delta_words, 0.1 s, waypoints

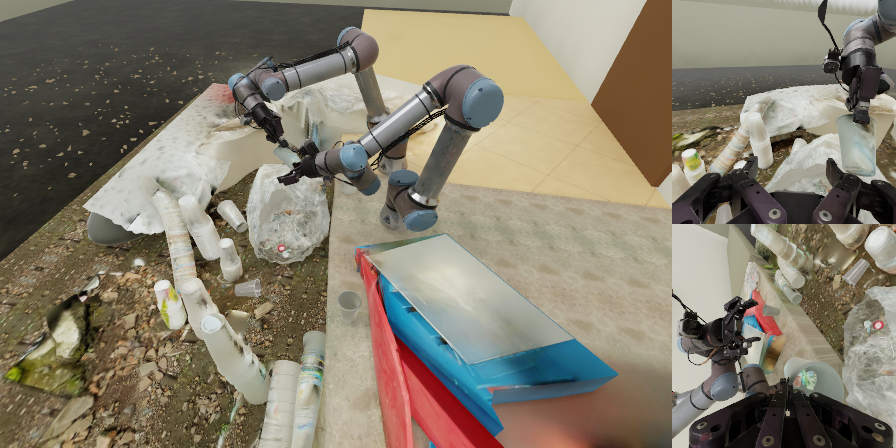R -199 689 1155, 61 54 -58, -39 84 37, 2. L -173 698 979, -76 49 42, 48 1 88, 88. Camera 1171, 0 69 72, 100 0 0

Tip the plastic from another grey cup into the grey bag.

R left 1 up 1 tipaway 1 close 2 L right 40 up 5 away 90 tipaway 5 cw 13 tipleft 7 close 1
